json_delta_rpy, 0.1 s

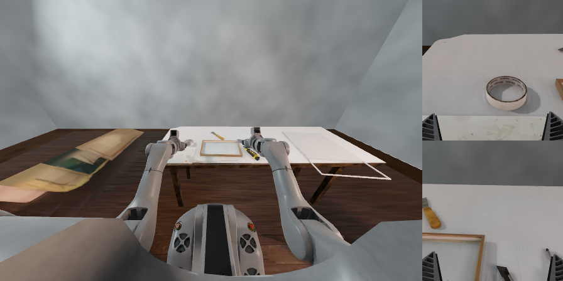R 512 -232 110, 90 0 -43, 0 -100 0, 119. L 504 246 84, 88 3 -47, 3 -100 0, 119. Base. Camera -242 23 547, 86 0 -50, 1 -100 0

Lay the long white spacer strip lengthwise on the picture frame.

{"base": {"forward": 5.0, "left": 0.0, "turn_left": 0.0}}
